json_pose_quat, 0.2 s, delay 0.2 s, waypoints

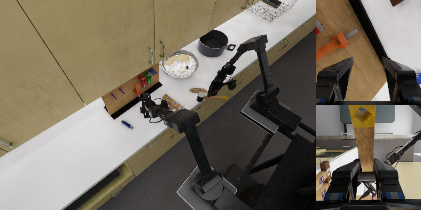R 269 -150 198, -21 98 -2, -1 1 100, 22. L 582 131 119, 68 -21 -71, -53 53 -66, 52. Camera 85 525 1132, 35 -39 -86, -75 -67 0
{"right": {"position": [0.269, -0.150, 0.198], "rotation": [0.070, 0.078, -0.709, -0.698], "gripper": 0.022}, "left": {"position": [0.582, 0.131, 0.119], "rotation": [0.278, -0.409, 0.829, -0.261], "gripper": 0.052}}

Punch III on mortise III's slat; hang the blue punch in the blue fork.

{"right": {"position": [0.269, -0.151, 0.198], "rotation": [0.066, 0.077, -0.704, -0.702], "gripper": 0.007}, "left": {"position": [0.571, 0.176, 0.091], "rotation": [0.279, -0.301, 0.898, -0.157]}}
